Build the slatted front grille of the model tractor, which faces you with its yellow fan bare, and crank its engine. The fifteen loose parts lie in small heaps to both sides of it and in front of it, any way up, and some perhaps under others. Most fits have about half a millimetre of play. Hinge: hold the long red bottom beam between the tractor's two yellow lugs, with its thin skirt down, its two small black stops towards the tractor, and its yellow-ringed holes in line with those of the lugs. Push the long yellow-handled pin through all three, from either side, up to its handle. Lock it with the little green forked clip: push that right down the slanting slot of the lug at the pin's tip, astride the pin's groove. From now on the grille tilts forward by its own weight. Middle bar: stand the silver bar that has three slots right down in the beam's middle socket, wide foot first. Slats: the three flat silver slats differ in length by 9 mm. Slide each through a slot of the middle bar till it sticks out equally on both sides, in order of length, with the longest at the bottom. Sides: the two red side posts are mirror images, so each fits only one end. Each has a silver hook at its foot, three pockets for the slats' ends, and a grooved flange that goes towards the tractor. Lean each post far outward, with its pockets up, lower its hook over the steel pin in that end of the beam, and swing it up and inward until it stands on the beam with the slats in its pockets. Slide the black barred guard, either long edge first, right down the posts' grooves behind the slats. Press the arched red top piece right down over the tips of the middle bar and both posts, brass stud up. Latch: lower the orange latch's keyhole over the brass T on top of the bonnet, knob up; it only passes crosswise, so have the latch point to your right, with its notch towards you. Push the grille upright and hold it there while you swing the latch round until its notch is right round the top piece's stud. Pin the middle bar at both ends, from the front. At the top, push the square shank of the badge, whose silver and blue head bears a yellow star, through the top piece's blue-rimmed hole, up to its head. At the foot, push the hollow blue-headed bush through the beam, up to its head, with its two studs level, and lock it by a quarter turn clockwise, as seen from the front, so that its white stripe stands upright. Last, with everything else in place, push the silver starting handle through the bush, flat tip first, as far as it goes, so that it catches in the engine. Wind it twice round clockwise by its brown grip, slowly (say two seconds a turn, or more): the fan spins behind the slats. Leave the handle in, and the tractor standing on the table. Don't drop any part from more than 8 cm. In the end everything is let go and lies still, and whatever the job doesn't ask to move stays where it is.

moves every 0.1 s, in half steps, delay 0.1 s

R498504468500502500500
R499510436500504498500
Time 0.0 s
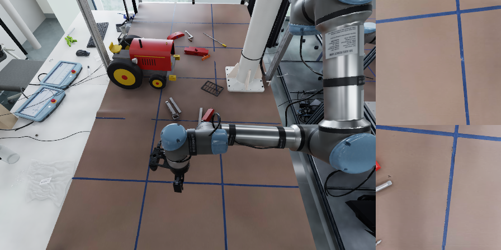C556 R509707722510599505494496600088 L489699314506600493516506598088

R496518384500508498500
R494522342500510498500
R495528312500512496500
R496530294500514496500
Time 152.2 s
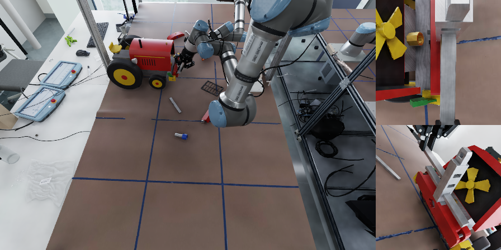C556 R504717553416534457446433552030 L482708496460591504591541489018

L500500508
L502500508
L502500508
L502500508
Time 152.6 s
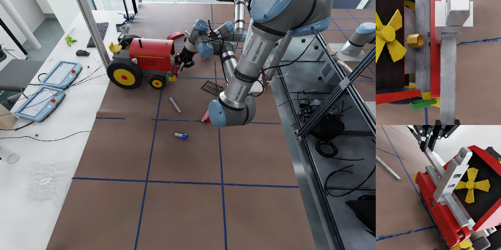C556 R504717553416534457446433552030 L482708497460591504591541489018

L502500508
L502500508
L502500508
L500500506
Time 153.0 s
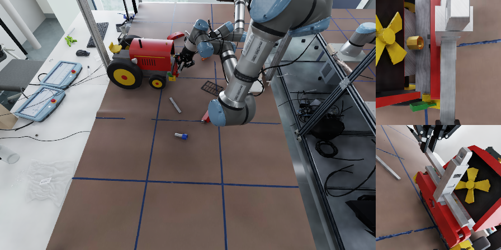C556 R504717553416534457446433552030 L483708498460591504591541489018

L500500504
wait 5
L500498500498498500490
L502498506
L503498512
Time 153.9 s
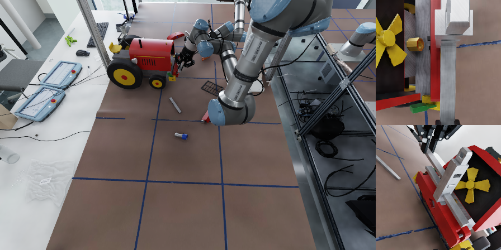C556 R504717553416534457446433552030 L483708498460591504591540489018

L503500518
L503500524
L503500526
L503500526
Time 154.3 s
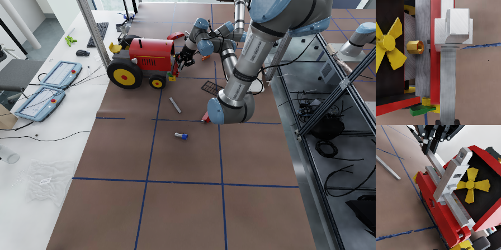C556 R504717553416534457446433552030 L483708501460591503591540489018

L501500526
L501500526
L501500528
L503500528
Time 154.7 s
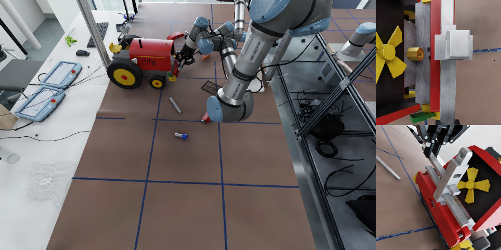C556 R504717553416534457446433552030 L483708504460591503591540489018

L503500528
L503500528
L503500526
L503500526
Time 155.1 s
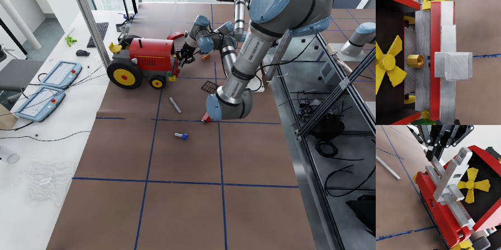C556 R504717553416534457446433552030 L484708507460591503591540489018

L503500526
L503500528
L503500528
L503500528
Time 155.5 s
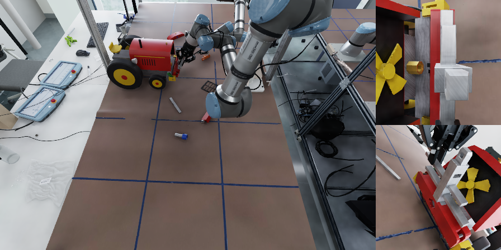C556 R504717553416534457446433552030 L484708510460591503591540489018

L503500528
L503500528
L501500524
L501500520
